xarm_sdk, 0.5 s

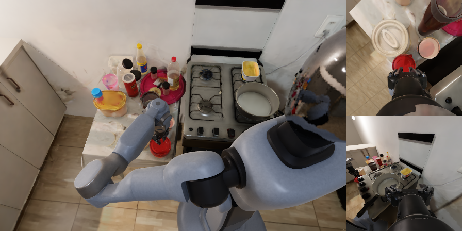R 303 -458 383, 75 31 -59, 39 -92 1, 102. L 349 245 94, 0 0 -100, 44 -90 0, 27. Camera -106 342 1113, 49 -18 -85, -33 -94 0
right.set_servo_cartesian([303.0, -458.1, 382.7, 179.3, -54.0, 23.4])
right.set_gripper_position(850)
left.set_servo_cartesian([348.8, 245.4, 94.3, 179.9, -0.2, 26.2])
left.set_gripper_position(229)

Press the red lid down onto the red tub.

left.set_servo_cartesian([348.7, 247.1, 89.4, 179.9, -0.1, 26.3])
left.set_gripper_position(237)
